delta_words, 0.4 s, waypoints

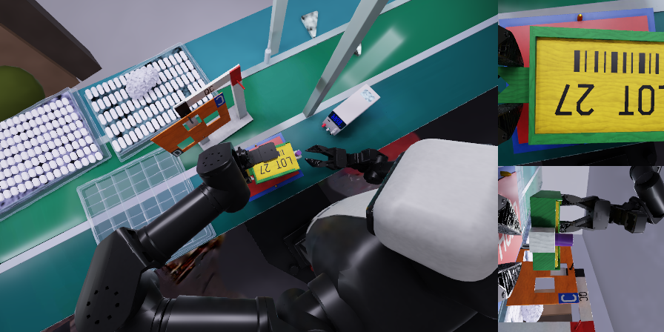R 235 768 195, -96 -26 7, 7 -1 100, 30. L -10 736 120, 19 98 6, 32 0 -95, 38. Camera 927, 0 98 19, 100 0 0

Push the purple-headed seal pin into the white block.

R right 0 tipaway 0 open 1 L left 3 up 40 away 142 tipaway 15 cw 9 tipleft 9 close 38
